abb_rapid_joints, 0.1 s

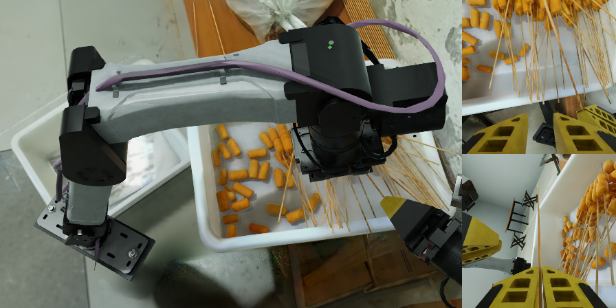R joints 14 52 17 17 -55 53, 212 -115 196, 33 93 -18, 31 -28 -91, 2. L joints -60 110 119 -86 -5 -93, 208 -26 244, 19 -15 -97, 53 -82 23, 22. Camera -78 -16 802, 38 21 -90, 47 -88 0
T_ROB_R: MoveAbsJ [14.3,52.0,17.3,16.8,-55.2,52.6], vmax, fine, tool0;
T_ROB_R: g_MoveTo 1.9;
T_ROB_L: MoveAbsJ [-59.9,109.6,118.7,-86.2,-4.8,-93.1], vmax, fine, tool0;
T_ROB_L: g_MoveTo 21.6;

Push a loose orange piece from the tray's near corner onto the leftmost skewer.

T_ROB_R: g_MoveTo 0.5;
T_ROB_L: MoveAbsJ [-56.9,107.3,113.8,-86.2,-6.3,-74.8], vmax, fine, tool0;
T_ROB_L: g_MoveTo 22.4;
